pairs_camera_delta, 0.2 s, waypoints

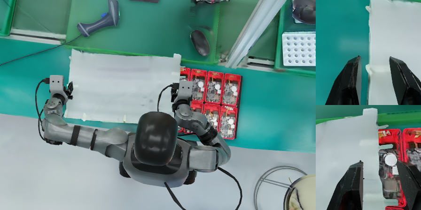R 84 -72 1493, -4 -67 74, 99 8 12, 38. L -352 -85 1517, 10 -61 79, 100 5 -8, 33. Camera 1529, 0 -15 -99

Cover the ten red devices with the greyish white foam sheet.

R: position x=-3 y=+2 z=+11 rotation rx=-0.4 ry=+0.3 rz=+0.2 grip=-1 | L: position x=+1 y=-9 z=+9 rotation rx=+2.1 ry=+0.7 rz=+0.1 grip=+1
